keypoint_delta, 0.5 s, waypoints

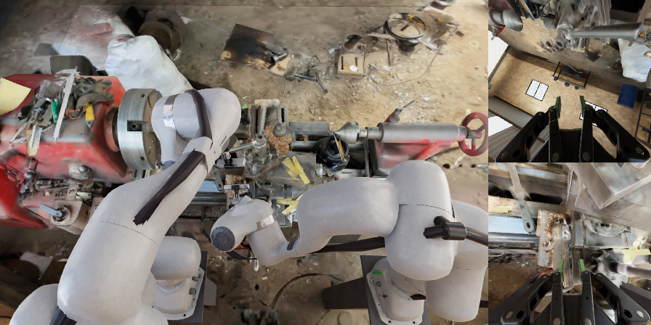R -5 1049 342, 18 83 52, 98 -21 1, 34. L -31 688 518, 32 49 81, -91 41 11, 44. Camera 1129, -1 89 45, 100 2 0

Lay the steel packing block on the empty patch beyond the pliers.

R493523504503498500495501501 L500500500504498499496502500
